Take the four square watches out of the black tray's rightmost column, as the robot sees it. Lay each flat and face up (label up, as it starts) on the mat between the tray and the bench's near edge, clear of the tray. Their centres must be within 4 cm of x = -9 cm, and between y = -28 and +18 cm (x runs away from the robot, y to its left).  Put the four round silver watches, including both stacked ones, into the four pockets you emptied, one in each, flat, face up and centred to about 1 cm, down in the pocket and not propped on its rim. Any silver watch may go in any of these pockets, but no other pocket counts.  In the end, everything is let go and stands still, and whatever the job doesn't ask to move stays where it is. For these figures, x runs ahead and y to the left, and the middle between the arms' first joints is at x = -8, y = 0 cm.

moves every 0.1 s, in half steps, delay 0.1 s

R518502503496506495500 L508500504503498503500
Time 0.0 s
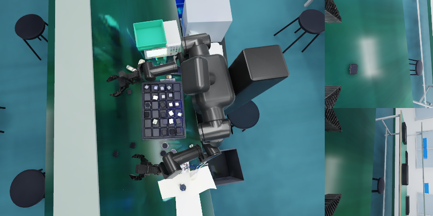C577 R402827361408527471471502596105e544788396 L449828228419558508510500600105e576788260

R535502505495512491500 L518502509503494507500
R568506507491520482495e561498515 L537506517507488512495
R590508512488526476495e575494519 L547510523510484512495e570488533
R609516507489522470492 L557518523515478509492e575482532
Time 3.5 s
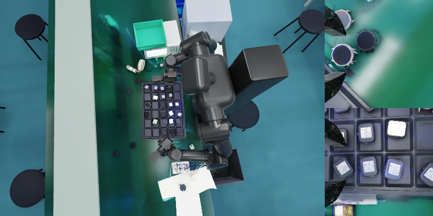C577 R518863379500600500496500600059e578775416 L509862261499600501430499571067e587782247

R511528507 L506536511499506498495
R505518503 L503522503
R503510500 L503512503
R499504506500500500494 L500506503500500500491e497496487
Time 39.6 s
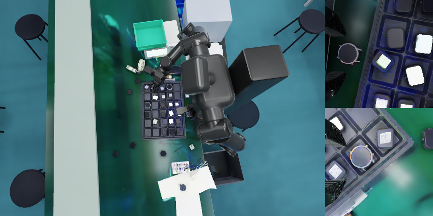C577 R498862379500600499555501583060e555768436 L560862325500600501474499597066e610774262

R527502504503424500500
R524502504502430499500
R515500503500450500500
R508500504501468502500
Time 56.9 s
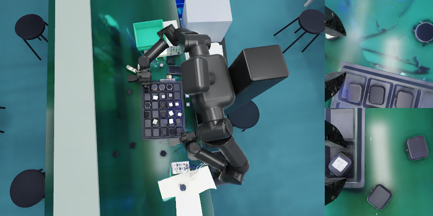C577 R472868381499600500495500600056e523767431 L546857271500600499474501597066e604760227

R505502483499500498494
R502506490
R501510502
R501508504
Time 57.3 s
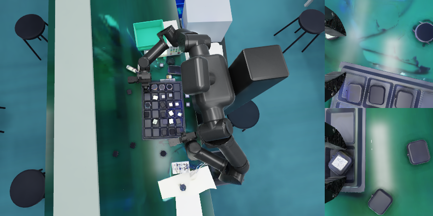C577 R473869379500600500495500600050e523768430 L546857271500600499474501597066e604760227

hold
R502500499500500500487
R502500499500500500487
R502502499500500500489
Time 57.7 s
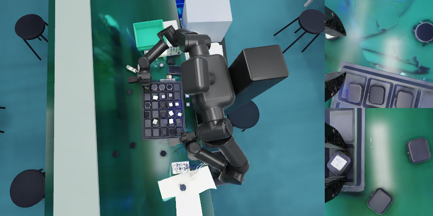C577 R473870380500600500495500600049e523768430 L546857271500600499474501597066e604760227

R502502499500500500489
R502500499500500500489
R502496499
R502492499
R500480500
R498470501
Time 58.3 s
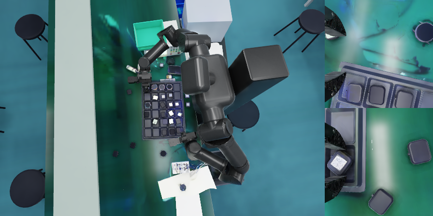C577 R473869379500600500495500600049e523768430 L546857271500600499474501597066e604760227

R495464504
R497462505
R497476505
R494490505
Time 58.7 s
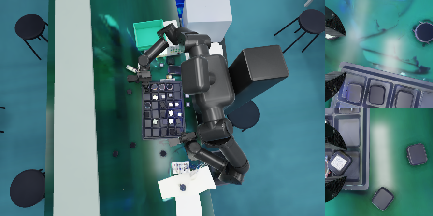C577 R474862379500600500495500600049e523767432 L546857271500600499474501597066e604760227

R497498503
R497498503
R497498503
R497498503
R497498503
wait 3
R518500491500498500490
R535500479500496500490
R567502461500494500490
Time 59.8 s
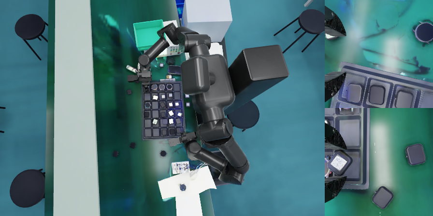C577 R475861378500600500495500600049e524767433 L546857271500600499474501597066e604760227

R586502451502492499490
R609502435499490496490
R617502426497488497490
R623502423497488497490
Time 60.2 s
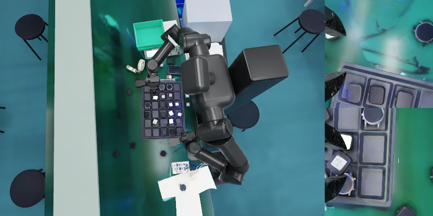C577 R491861368499600501490499599049e532770432 L546857271500600499474501597066e604760227

R624500425497490497490
R625500422499490498490
R626500424497488497490
R626498421496488495490e544524469
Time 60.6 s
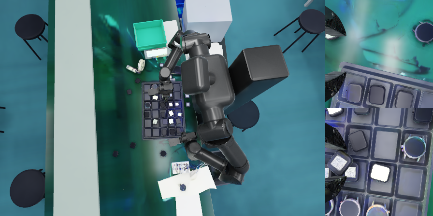C577 R513861354499600502483498599049e542775428 L546857271500600499474501597066e604760227

R623498426497490497490e546524465
R623498423499490498490
R628498422497490497490
R628498422496490495490
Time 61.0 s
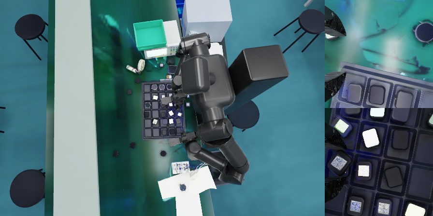C577 R536861340498600501476498597049e552780420 L546857271500600499474501597066e604760227

R624500431499488496490
R597524445500492497490
R573548459499494498490
R537550483
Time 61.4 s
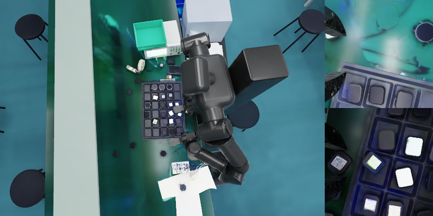C577 R556864328499600500470499596049e561783411 L546857271500600499474501597066e604760227

R521540494e517502483
R503526497e517500489
R504512499
R503502497499500498514
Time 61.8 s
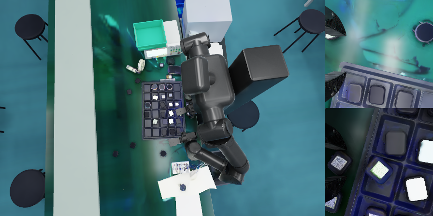C577 R559872327499600501469499595049e564784407 L546857271500600499474501597066e604760227

R502500496499500498510
R502500496499500498507
R502500496
R502500496
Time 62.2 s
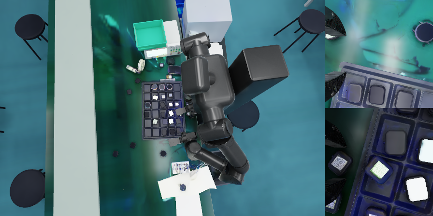C577 R559872327500600500469500595057e564784407 L546857271500600499474501597066e604760227

hold
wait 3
R498472501
R494444502500502500500
R455442508500514500500
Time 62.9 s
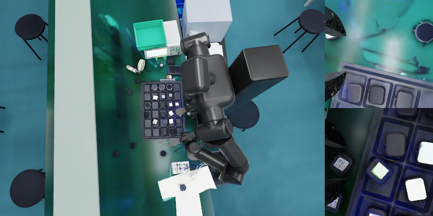C577 R559868326500600500469500595057e564784408 L546857271500600499474501597066e604760227

R419452517500524500500
R384474525500532503500e493498508
R374490525500534503500e490502500
R376496528501536502500
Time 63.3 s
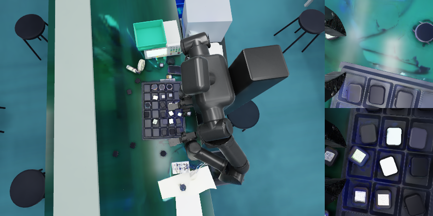C577 R543860329501600500486501599057e563783410 L546857271500600499474501597066e604760227

R375494527501536502500
R374496525501536502500
R374496525503538503500
R388498524503550503500
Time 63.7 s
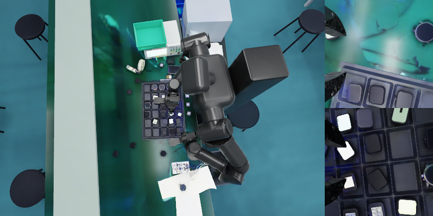C577 R519859333501600499512501599057e557784408 L546857271500600499474501597066e604760227

R399502525503558503500
R421506520502564499500
R430506515502572499500e464504491
R432506514503572500500
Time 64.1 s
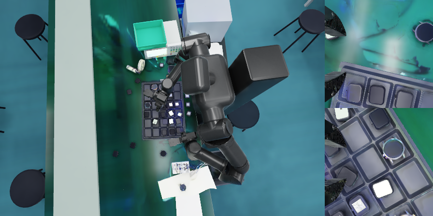C577 R500860337500600499554500584057e549785407 L546857271500600499474501597066e604760227

R436506513501570502500e467506475
R435506512500570500500e466506468
R436506510500570500500
R436504510500566500500
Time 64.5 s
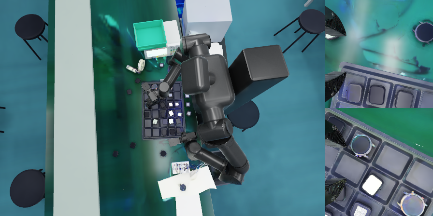C577 R486862341500600500589500545057e541786403 L546857271500600499474501597066e604760227

R442504508500562500500
R457502507500544500500
R470500504500530500500e466496484
R485500504500516500500e473496499
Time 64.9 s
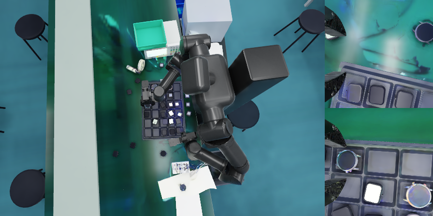C577 R477862342500600499600500509057e536787395 L546857271500600499474501597066e604760227

R490498503
hold
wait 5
R502514499
R503526497
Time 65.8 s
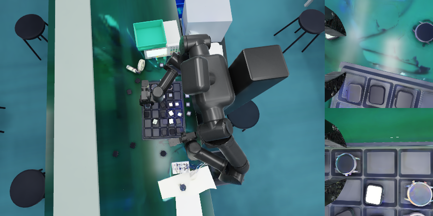C577 R475863342500600500600500505058e533787395 L546857271500600499474501597066e604760227

R506528498
R504524499e478494505
R502516499e470492511
R494506502
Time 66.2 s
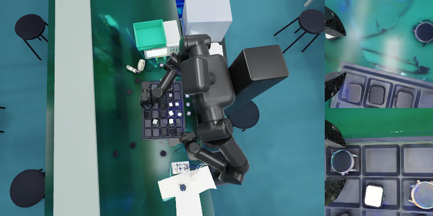C577 R476868342500600499600500504058e532787395 L546857271500600499474501597066e604760227

R497504500
R502506499
R502504499e482494507
R503504500e482494507
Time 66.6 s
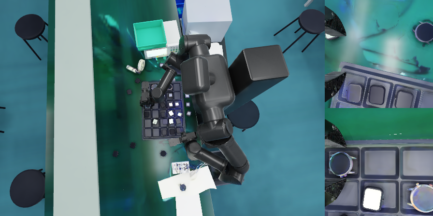C577 R475868342499600499600501504058e530786396 L546857271500600499474501597066e604760227

R504504502
R504504502
R504504502
R504504502
R504504502
R504504502
R504502502
R504500502
R504500502502500499492
R503500503502500499492e476492509
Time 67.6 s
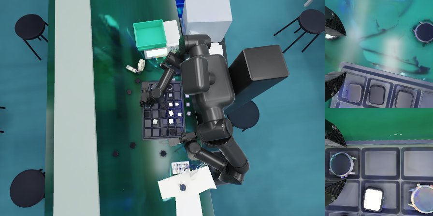C577 R475868342499600500600501505058e527785397 L546857271500600499474501597066e604760227

R501502502502500499491e473490511
R501502502502498499495
R504504502502498499486
R506504501500500500488
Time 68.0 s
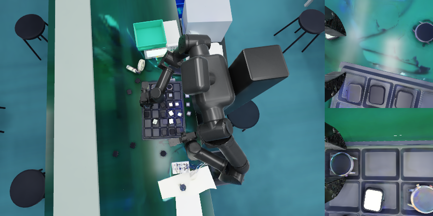C577 R474868342499600500600501504049e524784398 L546857271500600499474501597066e604760227

R507504502500500497491
R510506502500500497494
R508506501500500497494
R510504502500500497494
R510500502500500497504
R508496501
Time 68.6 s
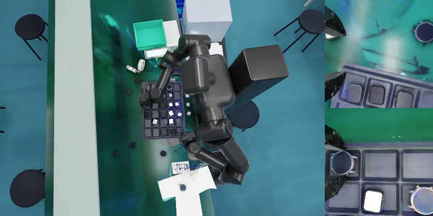C577 R474868342499600500600501504044e524784398 L546857271500600499474501597066e604760227

R507474499e475488517
R503454497e464482522
R493464498
R497486497
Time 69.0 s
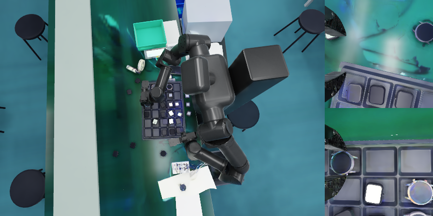C577 R475863342500600500600499504044e520782400 L546857271500600499474501597066e604760227

R502498499
hold
hold
R500498523
R498496548500498500500
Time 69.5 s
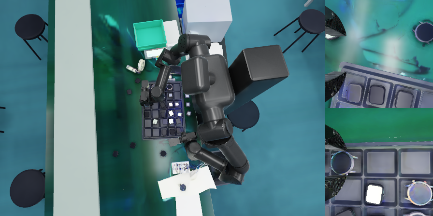C577 R475862343500600500600500505044e520781402 L546857271500600499474501597066e604760227

R495496589500496500500
R494494610
R491498626501498502500e522458603
R493502622500496500500e524452596
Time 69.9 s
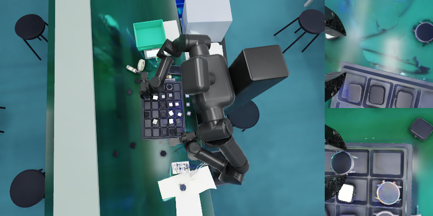C577 R474861361500600500600500507044e523777416 L546857271500600499474501597066e604760227

R492502599
R495504576
R499512534
R499520514
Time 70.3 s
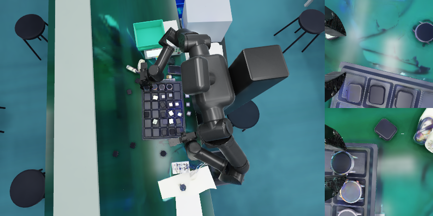C577 R473862378500600500600500509044e527770429 L546857271500600499474501597066e604760227

R502522499500500500506
R502522499
R500516497498500501509
R503514497
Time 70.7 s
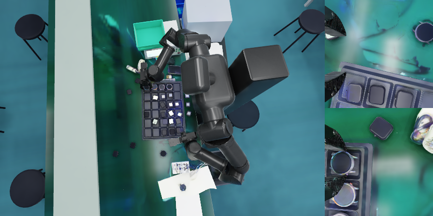C577 R473866379500600501600500509045e528771429 L546857271500600499474501597066e604760227

R502506499500500500514
R500500497500500500510
R500498497500500500506
hold
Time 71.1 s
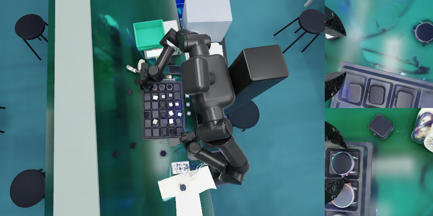C577 R473867379500600500600500509054e528771429 L546857271500600499474501597066e604760227

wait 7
R500490500
R500480500
R518460501496500498508
R541446500490500498508
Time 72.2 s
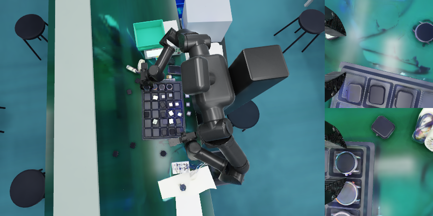C577 R474864378500600500600500509055e529770430 L546857271500600499474501597066e604760227

R562426501486502496513
R575414501485502494509
R578408498485502494513
R580406497485502497509
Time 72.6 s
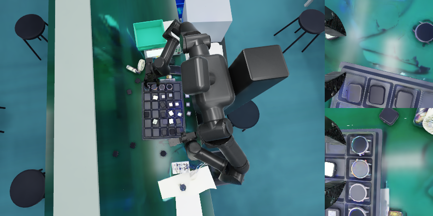C577 R487849378504599490600497508068e535762440 L546857271500600499474501597066e604760227

R579406495485500497513
R580406497485500494509
R571414499486502496512
R564422502487502497508
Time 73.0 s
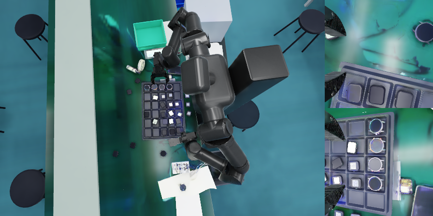C577 R503830376507597478600494507081e543750450 L546857271500600499474501597066e604760227

R548446502493500498507
R531464503496500498500e554486503
R515484503e540502496
R506498501
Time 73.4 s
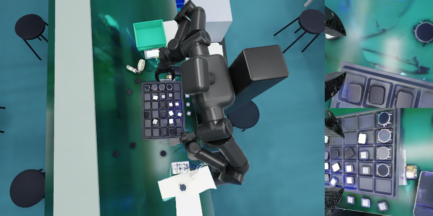C577 R511820376509596473599493507089e552743454 L546857271500600499474501597066e604760227

hold
hold
hold
hold
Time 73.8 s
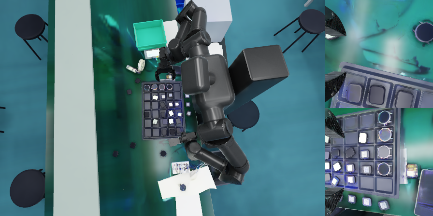C577 R511820376509596473600493507089e554743454 L546857271500600499474501597066e604760227

hold
hold
hold
hold
